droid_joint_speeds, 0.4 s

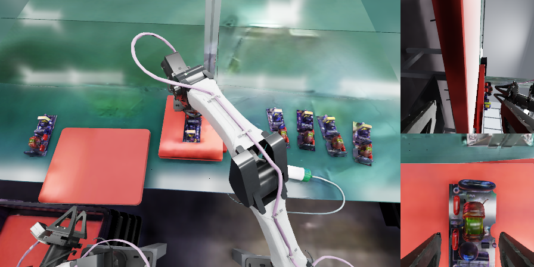R joints 34 141 133 -62 13 31, 485 50 111, 41 0 -91, 1 -100 1, 49. L joints 104 137 40 -62 68 70, 123 380 25, 98 -12 -14, 14 -2 99, 56. Camera 91 0 696, 44 2 -90, 5 -100 0

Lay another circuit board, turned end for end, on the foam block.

[-0.11, -0.39, -0.38, -0.01, -0.06, -0.13, 0.28, 0.00, 0.00, 0.00, 0.00, 0.00, 0.00, 0.38]
